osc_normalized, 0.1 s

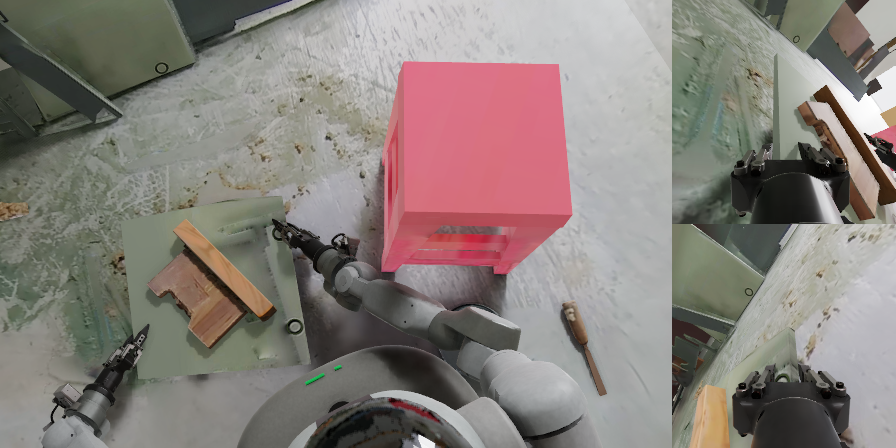R 587 -31 43, 82 35 -45, -16 -62 -77, 33. L 463 368 45, 65 -59 -48, -13 -71 69, 38. Camera 121 12 1500, 27 -11 -96, -39 -92 0

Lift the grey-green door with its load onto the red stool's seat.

[0.004, 0.000, 0.026, -0.003, -0.004, 0.003, 1.00, 0.001, 0.000, 0.021, -0.004, 0.004, 0.003, 1.00]
